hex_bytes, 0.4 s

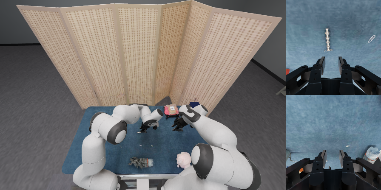R 281 939 494, -50 87 -1, 1 -1 -100, 28. L -13 1056 534, -48 88 -2, 1 -2 -100, 29. Camera 1150, 0 72 69, 100 0 0

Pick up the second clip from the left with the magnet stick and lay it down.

8068008088087F77F9AA38827F68B88048077F6A95
